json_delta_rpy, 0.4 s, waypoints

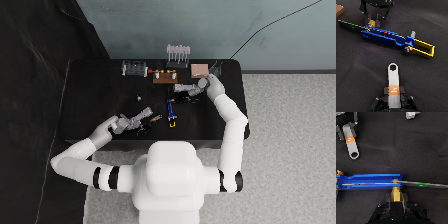R 502 -41 23, -11 70 -70, 99 16 0, 21. L 361 101 18, 37 -64 -67, -86 -51 1, 22. Camera -6 10 1245, 33 -1 -94, 2 -100 1

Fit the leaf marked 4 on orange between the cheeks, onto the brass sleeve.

{"right": {"position": {"x": 0.1, "y": -0.1, "z": -0.2}, "rotation": {"roll": -0.1, "pitch": 0.0, "yaw": 0.0}, "grip": 0.00}, "left": {"position": {"x": 27.0, "y": -37.4, "z": 99.1}, "rotation": {"roll": -4.6, "pitch": 1.7, "yaw": 10.0}, "grip": 0.00}}
